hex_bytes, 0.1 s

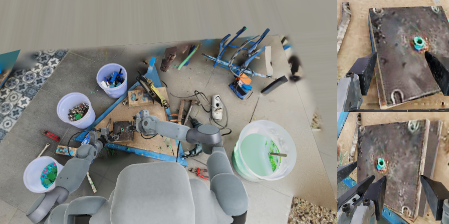R -273 1395 433, -55 82 13, 83 54 13, 45. L -362 1403 425, 32 72 61, 95 -25 -19, 61. Camera 1443, -2 93 37, 100 2 0

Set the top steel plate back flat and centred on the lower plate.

7FB8078087FC7F18009A57E87D77FE8137F380A705
